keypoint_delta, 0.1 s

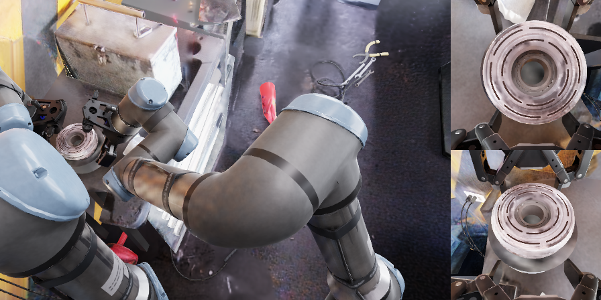R -330 841 458, -58 82 0, 2 1 100, 88. L -445 839 459, 13 99 -1, -1 0 -100, 88. Camera 1805, 2 88 48, 100 -2 0

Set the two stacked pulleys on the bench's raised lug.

R515492483499499502497497502 L521498484501501505502500496
